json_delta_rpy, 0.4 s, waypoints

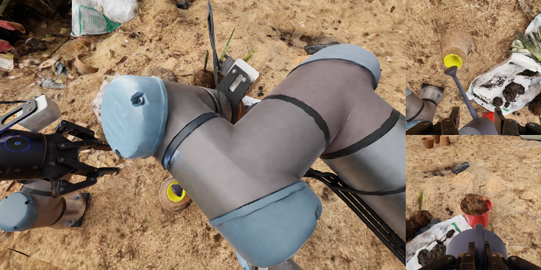R 250 -263 439, 44 -54 -72, -76 -65 2, 14. L 128 49 441, 17 -53 -83, 95 31 0, 48. Camera 46 -163 788, 38 2 -93, 2 -100 -1

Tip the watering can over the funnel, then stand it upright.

{"right": {"position": {"x": 20.8, "y": -41.1, "z": -35.0}, "rotation": {"roll": 14.1, "pitch": 21.7, "yaw": -1.3}, "grip": 0.00}, "left": {"grip": 0.54}}
